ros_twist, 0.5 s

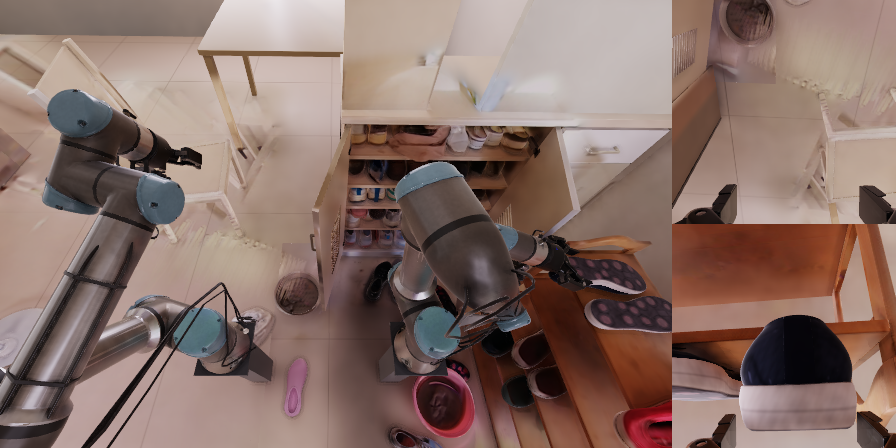R 156 -720 533, -9 -93 -35, 100 -10 0, 88. L 371 368 697, 50 -2 -87, -3 100 -3, 87. Camera -181 -34 1244, 56 -1 -83, 0 -100 1

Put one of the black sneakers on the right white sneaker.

right_twist: {linear: {x: -0.001, y: -0.005, z: -0.021}, angular: {x: -0.04, y: 0.00, z: 0.00}}
right_gripper: {position: 0.088}
left_twist: {linear: {x: 0.000, y: 0.000, z: 0.000}, angular: {x: 0.00, y: 0.00, z: 0.00}}
left_gripper: {position: 0.087}
